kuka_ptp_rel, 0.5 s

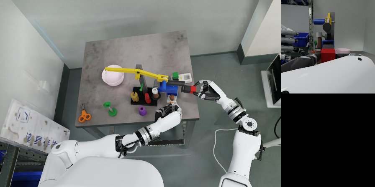R joints -39 -19 -8 -55 -10 -12 55, 554 -202 103, 1 95 31, 100 -2 2, 24, tips -39 127 189, -45 170 207, -50 121 152, -70 125 143, -91 130 136. L joints -59 17 -75 -104 -118 -7 -25, 476 -102 74, 87 -8 -48, -6 -100 6, 26, tips 22 97 202, 22 160 213, 33 118 159, 55 122 155, 77 127 151. Camera 123 -129 908, 44 18 -88, 9 -98 -15

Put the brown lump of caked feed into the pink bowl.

R: PTP_REL {A1 0.03, A2 0.02, A3 0.02, A4 -0.16, A5 0.03, A6 0.14, A7 -0.03}
R: GRIP(0.0)
L: PTP_REL {A1 0.82, A2 0.13, A3 1.94, A4 4.83, A5 0.22, A6 6.09, A7 7.42}
L: GRIP(34.4)
L: SET_index({index_x 0.0, index_y 1.7, index_z 0.3})
